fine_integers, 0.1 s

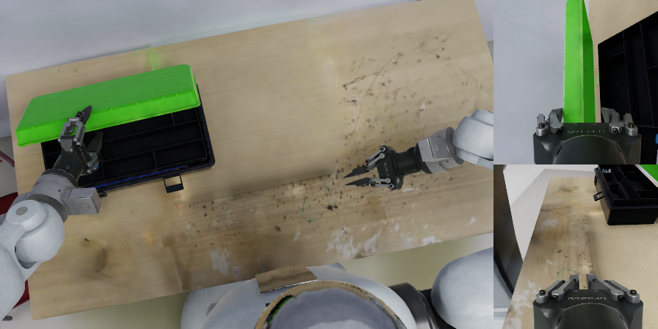R 258 -210 129, 2 74 -67, 100 -3 0, 13. L 468 278 237, 75 -32 -58, -62 -1 -79, 65. Camera 95 49 1343, 20 -4 -98, -21 -98 0
25799,-21042,12867,-17526,-17077,-7792,1300,46796,27777,23679,-16201,18830,-11547,6452

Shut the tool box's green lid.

25818,-21041,12884,-17541,-17082,-7791,1220,42415,27553,21149,-15914,18755,-11749,6449
